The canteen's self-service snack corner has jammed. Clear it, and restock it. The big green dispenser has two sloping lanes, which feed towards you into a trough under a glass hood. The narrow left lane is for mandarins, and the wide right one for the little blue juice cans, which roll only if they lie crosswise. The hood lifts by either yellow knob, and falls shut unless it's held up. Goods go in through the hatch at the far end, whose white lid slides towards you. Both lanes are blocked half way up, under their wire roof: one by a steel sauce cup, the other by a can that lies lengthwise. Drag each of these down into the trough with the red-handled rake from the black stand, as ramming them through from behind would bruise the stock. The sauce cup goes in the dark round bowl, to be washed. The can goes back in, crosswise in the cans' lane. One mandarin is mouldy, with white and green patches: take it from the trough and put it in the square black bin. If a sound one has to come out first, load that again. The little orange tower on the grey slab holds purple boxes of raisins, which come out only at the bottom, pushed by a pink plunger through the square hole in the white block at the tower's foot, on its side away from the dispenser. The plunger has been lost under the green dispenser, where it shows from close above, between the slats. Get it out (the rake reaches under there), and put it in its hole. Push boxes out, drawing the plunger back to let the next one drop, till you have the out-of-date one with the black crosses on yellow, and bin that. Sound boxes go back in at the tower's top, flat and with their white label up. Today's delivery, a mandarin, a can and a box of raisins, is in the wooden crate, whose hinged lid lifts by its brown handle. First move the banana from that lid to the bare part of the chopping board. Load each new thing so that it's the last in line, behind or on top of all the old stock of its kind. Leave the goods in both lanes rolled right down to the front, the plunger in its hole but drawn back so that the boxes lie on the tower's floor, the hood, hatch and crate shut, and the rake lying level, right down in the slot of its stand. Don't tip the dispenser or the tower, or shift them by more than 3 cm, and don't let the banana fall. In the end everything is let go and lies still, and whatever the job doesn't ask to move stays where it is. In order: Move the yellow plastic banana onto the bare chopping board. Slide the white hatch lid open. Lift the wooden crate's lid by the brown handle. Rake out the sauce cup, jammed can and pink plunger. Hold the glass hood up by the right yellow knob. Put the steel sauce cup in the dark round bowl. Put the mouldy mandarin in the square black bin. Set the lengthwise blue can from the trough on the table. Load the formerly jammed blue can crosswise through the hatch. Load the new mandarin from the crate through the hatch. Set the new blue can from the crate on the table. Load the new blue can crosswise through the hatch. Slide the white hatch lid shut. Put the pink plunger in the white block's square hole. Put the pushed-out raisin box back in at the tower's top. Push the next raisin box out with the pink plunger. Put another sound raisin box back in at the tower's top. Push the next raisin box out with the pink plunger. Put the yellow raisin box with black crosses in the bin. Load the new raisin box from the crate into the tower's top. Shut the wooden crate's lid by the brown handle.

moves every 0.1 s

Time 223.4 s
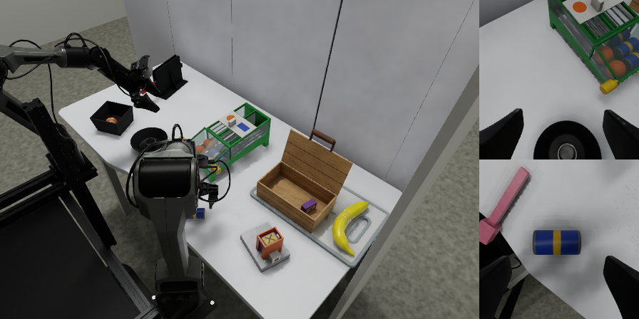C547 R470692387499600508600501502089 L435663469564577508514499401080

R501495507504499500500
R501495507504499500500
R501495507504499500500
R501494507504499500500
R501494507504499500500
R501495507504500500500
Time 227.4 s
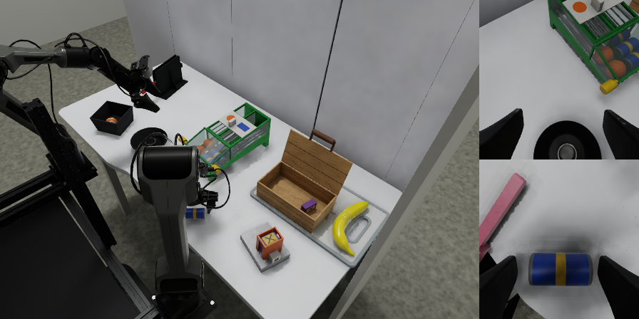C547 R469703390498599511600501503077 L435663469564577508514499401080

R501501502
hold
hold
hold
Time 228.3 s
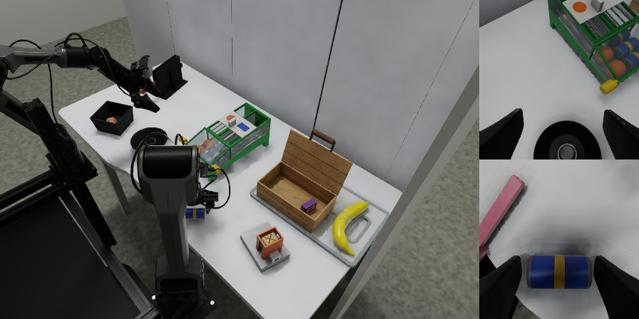C547 R469703391499599511600501503067 L435663469564577508514499401080

R500499500500500500490
R500499501500500500490
R500499501500500500490
R500499500500500500490
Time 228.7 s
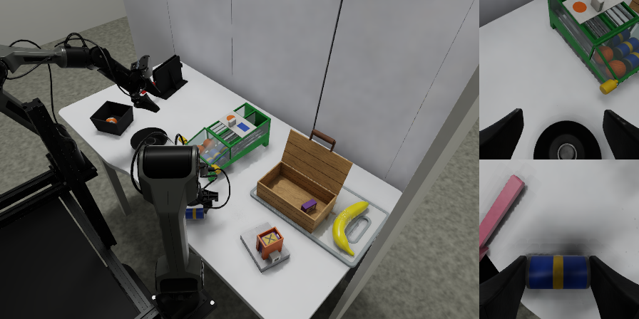C547 R469703391499599511600501503057 L435663469564577508514499401080

R500499501500500500495
R500499501500500500495
R500493500500500500495
R500487501500500500505
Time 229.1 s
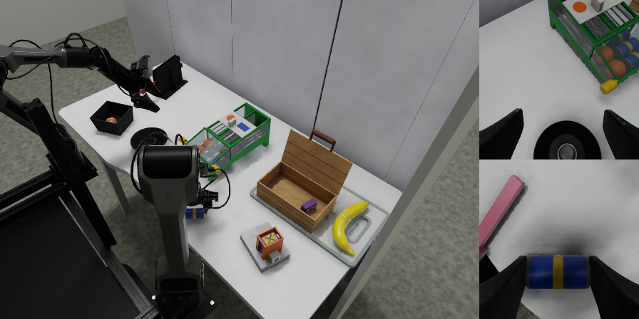C547 R469703391499599511600501503057 L435663469564577508514499401080

R500475500
R500463502
R500463503
R499469502
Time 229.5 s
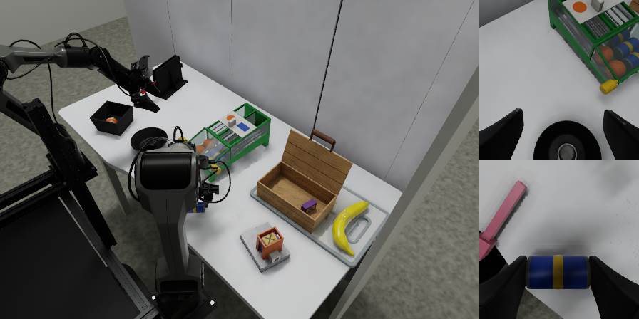C547 R470695391500599511600500502057 L435663469564577508514499401080

R498480501
R498487501
R498491502
R497492503
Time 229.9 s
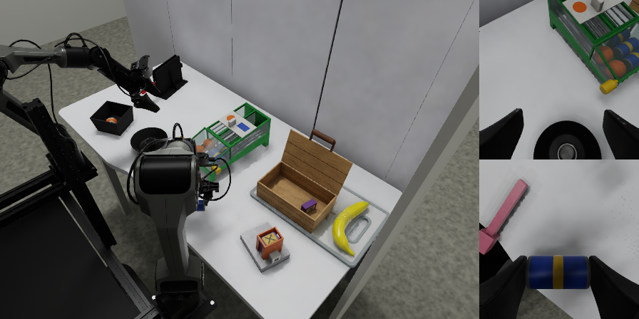C547 R470693390500599510600500502057 L435663469564577508514499401080

R497492503
R497492503
R497492503
R497493504
R497493503
R498494503
R498495502
R498495502
R498495502
R498495502
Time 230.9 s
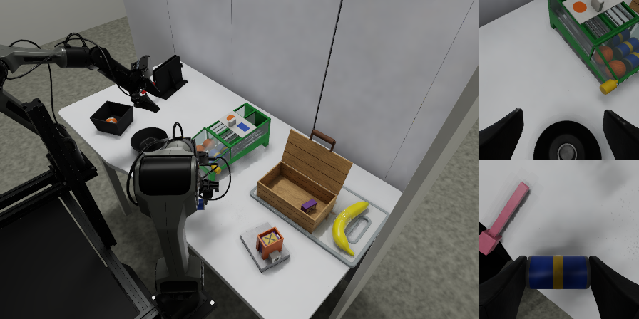C547 R470692391499599511600500502057 L435663469564577508514499401080

R498495502
R498496502
R499498501
hold
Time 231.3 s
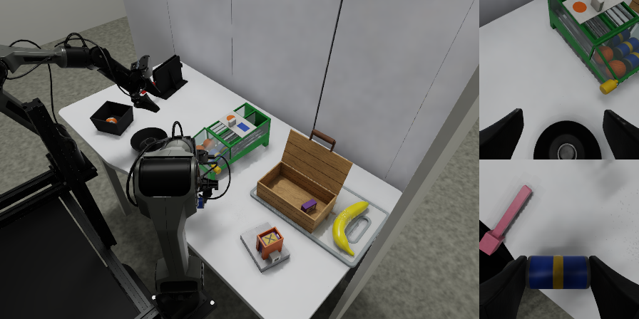C547 R470691391499599512600501502057 L435663469564577508514499401080

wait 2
R502494505503502499500
R505488511506503498500
R511474524511507497500
R518464534515510496500
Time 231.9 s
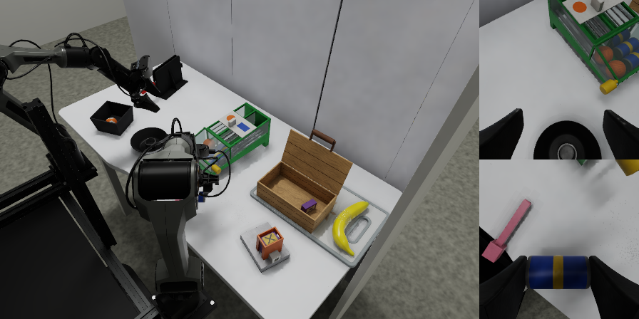C547 R471686395501598519600500499057 L435663469564577508514499401080

R524458543518513495500
R528458548518515494500
R531460551517516494500
R533462552516517493500
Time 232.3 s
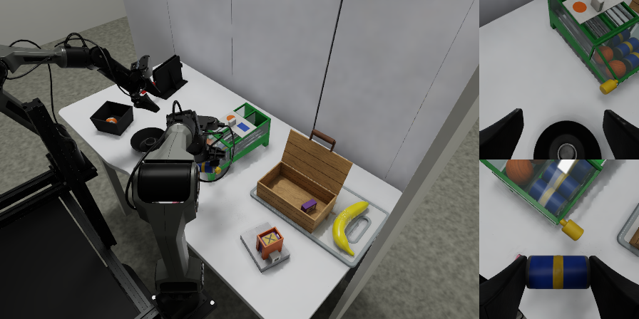C547 R478671412510592538599496483057 L435663469564577508514499401080

R531473546512516494500
R529481540510514495500
R527485537508513496500
R520491526505509497500
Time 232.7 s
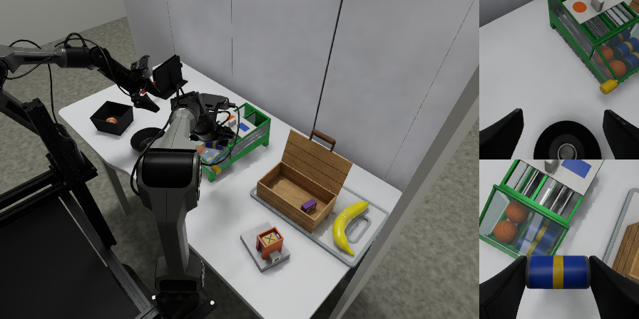C547 R486663425521586547595495468057 L435663469564577508514499401080

R520493527505509497500
R523495529506510496500
R526494535507512496500
R520496526506509497500
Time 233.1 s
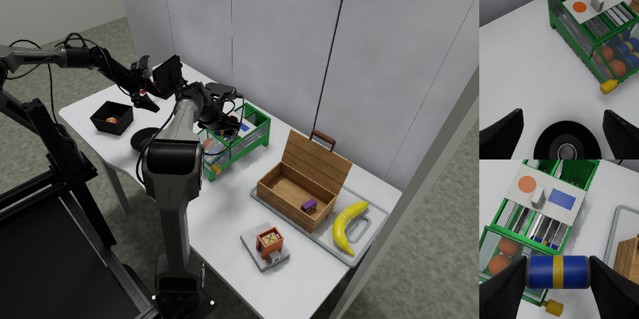C547 R491661435528582550591495458057 L435663469564577508514499401080

R521498527506509497500
R525499531506511497500
R528499538508512496500
R522501527506509497500
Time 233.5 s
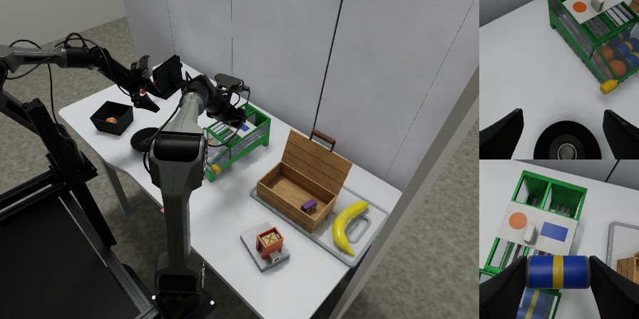C547 R498660445536577552585496448057 L435663469564577508514499401080

R523504526505509497500
R526507530506510496500
R529508536507512496500
R523507525505509497500
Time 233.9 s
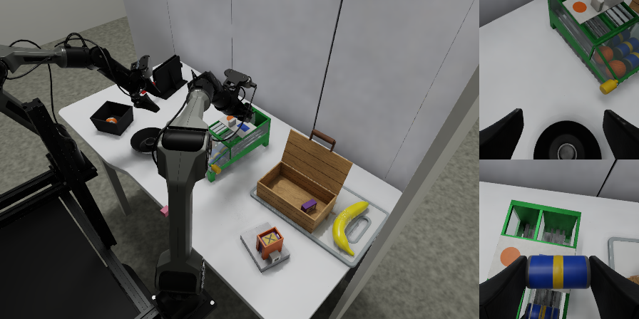C547 R505661455544573553579497439057 L435663469564577508514499401080

R521509522505508497500
R520511520504508497500
R521512521505508497500
R519512518504507497500
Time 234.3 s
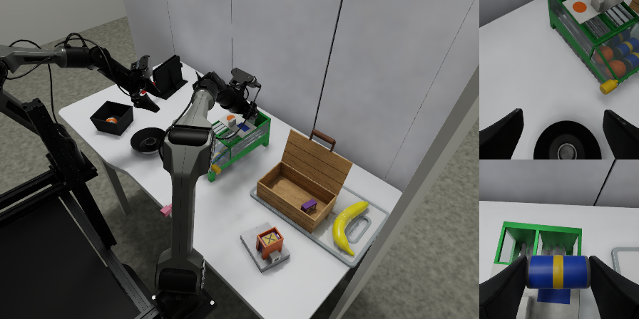C547 R510665461549569553574499433057 L435663469564577508514499401080

R517510514503506497500
R513506511502504498500
R512505508502503498500
R511506507502503498500
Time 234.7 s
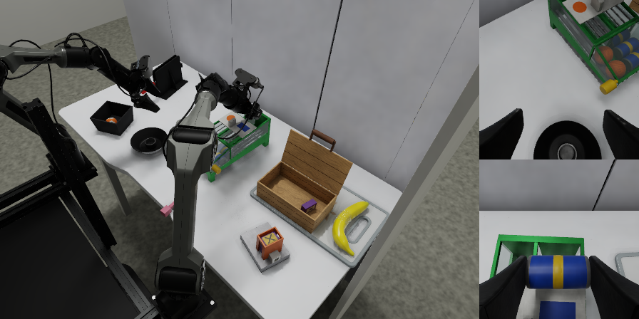C547 R512666465552567553571500430057 L435663469564577508514499401080

R511507506501503498500
R510507507501503498500
R510507507501503498500
R510507506501503498500
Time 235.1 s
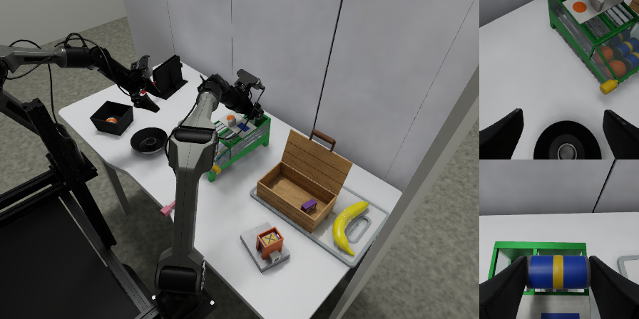C547 R514668467554566552569500428057 L435663469564577508514499401080

R509505504
R507504501
R506502500
R506501500
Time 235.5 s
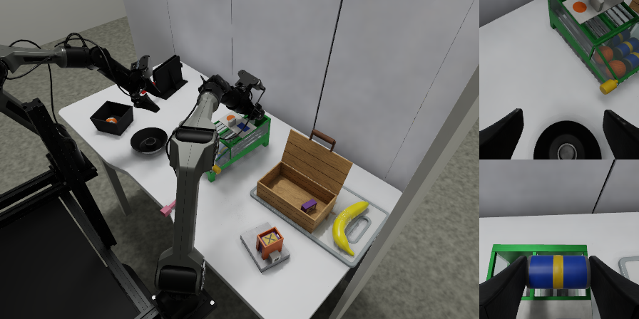C547 R514669468555566552568501427057 L435663469564577508514499401080

R505502500
R505502500
R505502500
R505502500
R505502500
R505502500
R503501500
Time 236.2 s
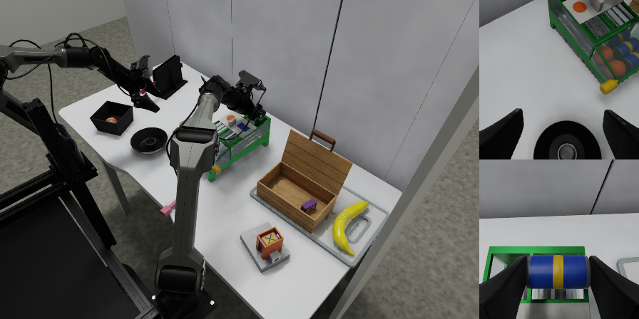C547 R516670468556565551568500427057 L435663469564577508514499401080

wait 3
R500500501
R500501500
hold
R499502500
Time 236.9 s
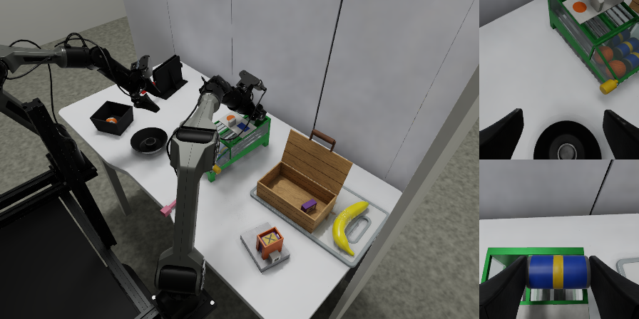C547 R516669468556565551568500426057 L435663469564577508514499401080

R499502500
R499502500
R499503500
R499503500
R499505500
R498508500
